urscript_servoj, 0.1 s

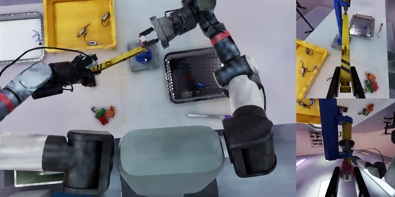R joints -68 -26 20 -53 -117 89 1, 381 41 302, -34 93 -16, -94 -34 1, 29. L joints -27 102 -42 -116 -33 -26 0, 307 240 216, 25 -66 -71, -94 -35 0, 20. Camera 64 52 1138, 11 -1 -99, -8 -100 0
servoj([-1.1885, -0.4544, 0.3564, -0.9332, -2.0453, 1.5465, 0.0103]) # right
rq_move(94) # right
servoj([-0.4727, 1.7857, -0.7312, -2.0280, -0.5721, -0.4592, -0.0026]) # left
rq_move(143) # left

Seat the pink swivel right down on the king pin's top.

servoj([-1.1995, -0.4497, 0.3581, -0.9103, -2.0455, 1.5588, -0.0023]) # right
rq_move(21) # right
rq_move(255) # left
